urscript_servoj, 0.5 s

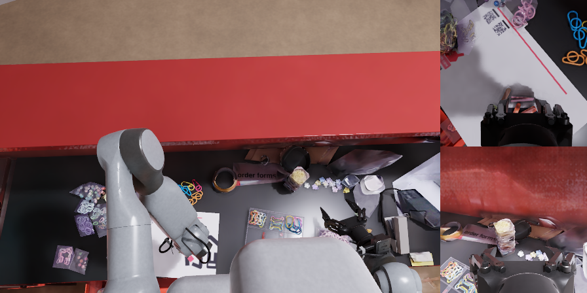R joints 44 -62 -106 138 40 -21 -18, 295 -333 206, 78 21 -59, 26 -97 0, 89. L joints -38 -86 131 -123 131 -42 3, 234 153 17, 14 15 -98, 72 -69 0, 54. Camera 71 50 1271, 38 -2 -92, -4 -100 0
servoj([0.7735, -1.0881, -1.8512, 2.4123, 0.7048, -0.3623, -0.3056]) # right
rq_move(0) # right
servoj([-0.6632, -1.4962, 2.2931, -2.1520, 2.2783, -0.7413, 0.0549]) # left
rq_move(102) # left

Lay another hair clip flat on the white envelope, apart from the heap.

servoj([-0.6499, -1.4887, 2.2864, -2.1422, 2.2860, -0.7561, 0.0490]) # left
rq_move(154) # left
